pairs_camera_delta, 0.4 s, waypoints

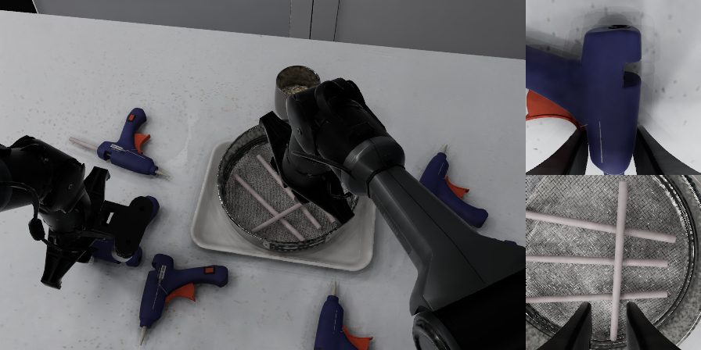R 46 17 749, -8 37 93, 58 77 -26, 20. L -239 96 787, -5 45 89, -27 86 -44, 30. Camera 718, 0 -57 -82

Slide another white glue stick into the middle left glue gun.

R: position x=-17 y=+4 z=-7 rotation rx=-0.1 ry=-0.6 rz=+4.1 grip=-1 | L: position x=-3 y=-16 z=-33 rotation rx=-0.3 ry=-0.4 rz=+0.2 grip=-30
